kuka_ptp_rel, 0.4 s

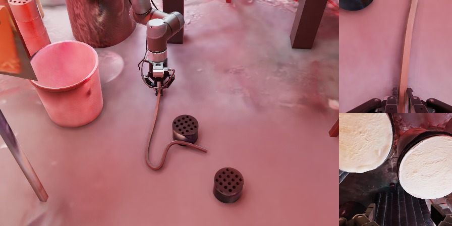R joints 44 -126 111 -95 -71 -41, 373 -379 1159, 46 -1 -89, 3 100 0, 88. L joints 242 38 68 -204 -85 -213, -392 336 27, -16 -1 -99, -10 100 1, 16. Camera -1491 173 1205, 64 7 -76, 9 -100 -2

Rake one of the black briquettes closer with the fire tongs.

R: GRIP(87.6)
L: PTP_REL {A1 -0.11, A2 -0.03, A3 0.35, A4 -0.69, A5 0.19, A6 -0.09}
L: GRIP(55.8)
